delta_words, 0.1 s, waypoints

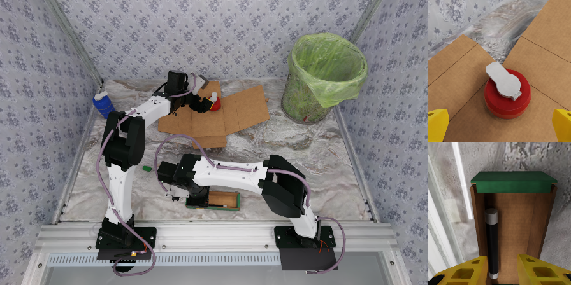R -49 789 231, 9 100 -2, 7 1 100, 23. L -53 754 665, 61 57 55, 68 -1 -74, 84. Camera 853, -1 87 50, 100 1 0

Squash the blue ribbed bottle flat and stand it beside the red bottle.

R left 3 up 13 away 1 cw 1 tipleft 2 close 1 L left 47 up 8 near 11 ccw 3
